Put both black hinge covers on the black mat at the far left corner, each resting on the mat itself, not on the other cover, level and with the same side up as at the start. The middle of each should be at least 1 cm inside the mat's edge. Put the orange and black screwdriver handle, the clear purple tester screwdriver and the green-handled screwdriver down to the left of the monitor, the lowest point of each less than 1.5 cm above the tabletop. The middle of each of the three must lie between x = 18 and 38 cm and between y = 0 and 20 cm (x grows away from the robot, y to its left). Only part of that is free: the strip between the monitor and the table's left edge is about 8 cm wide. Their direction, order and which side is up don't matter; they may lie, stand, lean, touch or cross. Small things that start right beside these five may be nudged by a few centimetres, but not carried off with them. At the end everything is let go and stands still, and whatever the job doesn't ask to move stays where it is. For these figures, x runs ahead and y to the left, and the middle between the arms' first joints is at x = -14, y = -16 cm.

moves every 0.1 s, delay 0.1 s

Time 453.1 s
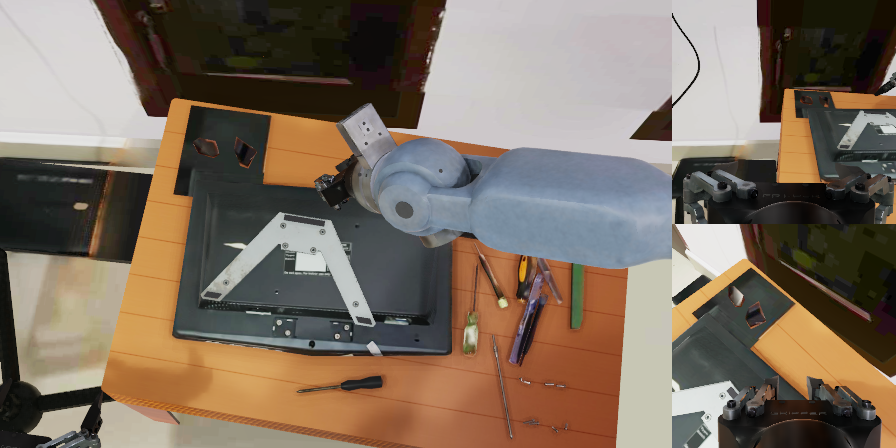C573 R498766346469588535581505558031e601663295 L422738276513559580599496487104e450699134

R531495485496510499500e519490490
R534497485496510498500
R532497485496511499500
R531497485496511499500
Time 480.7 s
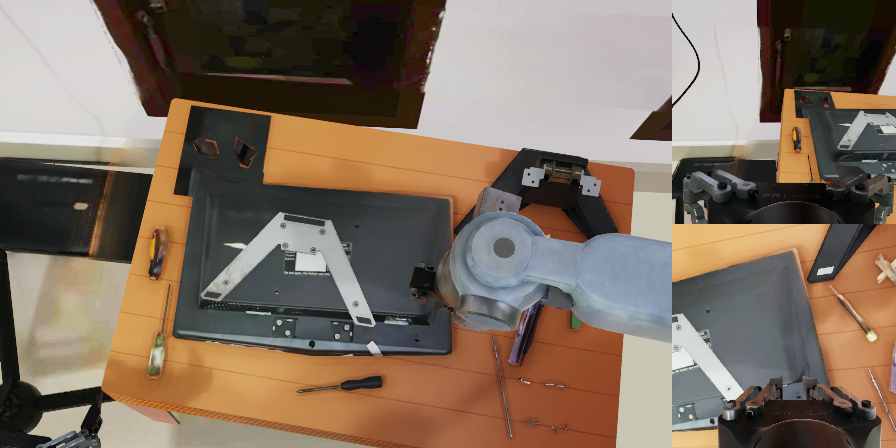C573 R531765304488599507595513471022e625672274 L422738276513559580599496487104e450699134

R535500508498502497500e515497482
R535502506498502497500
R534501506498502497500
R535501507498502497500
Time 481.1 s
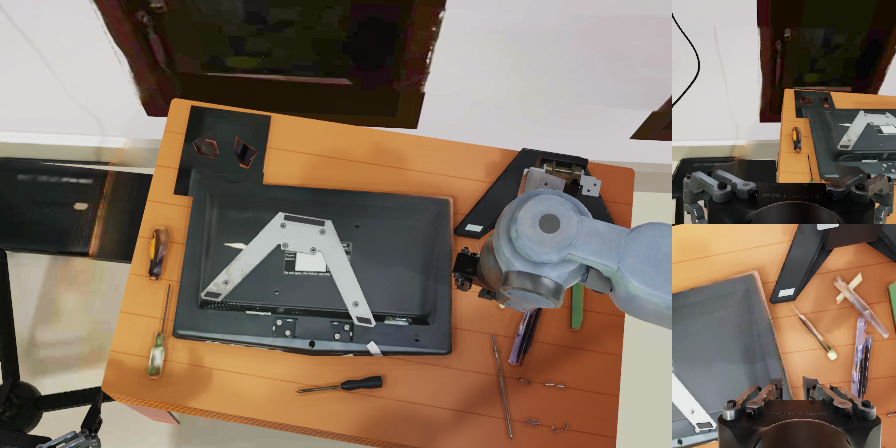C573 R545765307493600504595508469022e631670268 L422738276513559580599496487104e450699134

R535500508498502498500
R534502507498502497500
R531504508498503497500
R526505506498502497500
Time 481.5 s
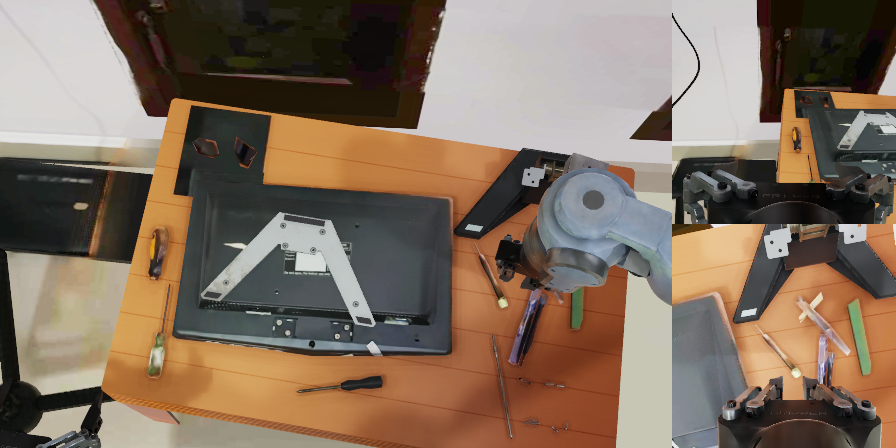C573 R558765310497600502594503466022e635666263 L422738276513559580599496487104e450699134

R523505504498502497500
R514503502
R509506501
R507509500
